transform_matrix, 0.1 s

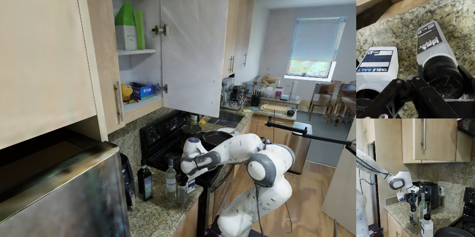R 382 -158 176, 20 -4 -98, 37 93 3, 49. Camera -90 722 1021, 46 -80 -37, -87 -50 0
matrix: -0.908 0.369 0.196 0.382 0.368 0.929 -0.045 -0.158 -0.199 0.031 -0.980 0.176; gripper: 0.049

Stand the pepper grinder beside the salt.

matrix: -0.874 0.456 0.169 0.370 0.448 0.890 -0.087 -0.189 -0.190 0.000 -0.982 0.149; gripper: 0.009
